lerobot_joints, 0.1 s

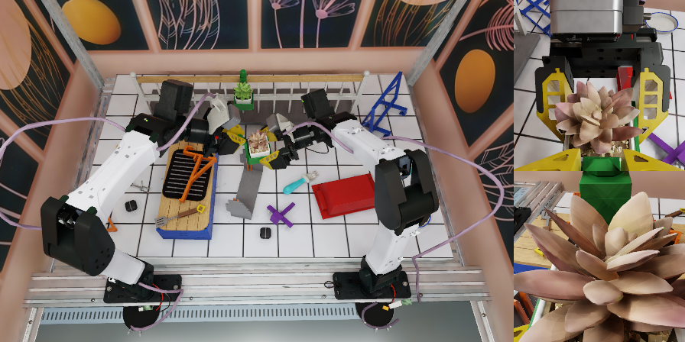R joints 21 103 75 -29 -70 -56, 313 -17 192, -17 94 -29, 98 17 -1, 60. L joints -23 86 76 -34 49 35, 306 38 265, 13 -88 -46, -99 -16 1, 16. Camera -164 1 945, 48 0 -88, -1 -100 0
{"right_j1.pos": 20.8, "right_j2.pos": 103.1, "right_j3.pos": 74.9, "right_j4.pos": -29.1, "right_j5.pos": -69.8, "right_j6.pos": -55.8, "right_grip.pos": 64, "left_j1.pos": -23.4, "left_j2.pos": 86.1, "left_j3.pos": 76.2, "left_j4.pos": -33.9, "left_j5.pos": 49.0, "left_j6.pos": 35.4, "left_grip.pos": 17}

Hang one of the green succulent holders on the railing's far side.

{"right_j1.pos": 20.8, "right_j2.pos": 103.1, "right_j3.pos": 74.9, "right_j4.pos": -29.0, "right_j5.pos": -69.9, "right_j6.pos": -55.8, "right_grip.pos": 80, "left_j1.pos": -23.7, "left_j2.pos": 85.9, "left_j3.pos": 76.3, "left_j4.pos": -33.8, "left_j5.pos": 49.0, "left_j6.pos": 34.9, "left_grip.pos": 0}
